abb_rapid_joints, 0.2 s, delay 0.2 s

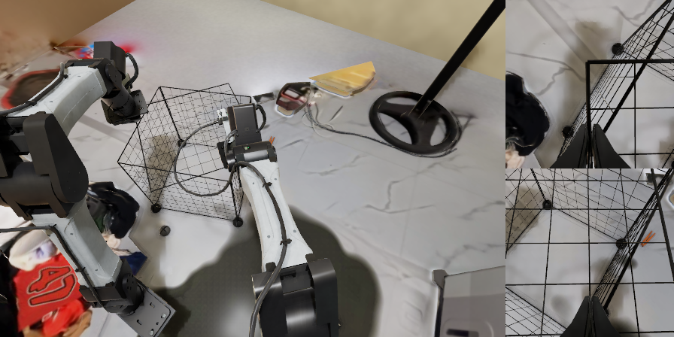R joints 45 136 123 -34 -5 -8, 431 225 335, 41 54 -73, 81 -58 3, 2. L joints 37 112 95 -51 -6 -16, 355 528 336, 23 32 -92, 82 -58 1, 5. Camera 113 -39 897, 44 29 -85, 55 -84 0
T_ROB_R: MoveAbsJ [44.9,136.5,122.7,-33.7,-5.2,-8.0], vmax, fine, tool0;
T_ROB_R: g_MoveTo 1.8;
T_ROB_L: MoveAbsJ [37.4,112.3,95.1,-50.6,-6.3,-16.0], vmax, fine, tool0;
T_ROB_L: g_MoveTo 5.4;

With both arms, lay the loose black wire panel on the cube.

T_ROB_R: MoveAbsJ [44.9,134.4,119.5,-31.4,-7.2,-6.7], vmax, fine, tool0;
T_ROB_R: g_MoveTo 0.0;
T_ROB_L: MoveAbsJ [37.7,110.3,92.4,-48.7,-6.7,-15.1], vmax, fine, tool0;
T_ROB_L: g_MoveTo 0.0;
